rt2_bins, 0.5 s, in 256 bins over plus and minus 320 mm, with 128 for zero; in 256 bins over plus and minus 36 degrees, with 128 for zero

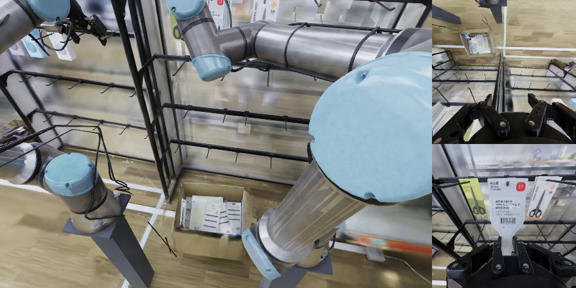R 418 22 1142, 79 1 -61, 0 -100 -2, 30. L 370 395 1145, 48 1 -88, -1 100 1, 87. Camera -346 -122 1453, 71 11 -70, 15 -99 0

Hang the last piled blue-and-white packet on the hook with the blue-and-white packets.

0 136 128 124 128 113 126 199 128 128 128 128 128 128 1
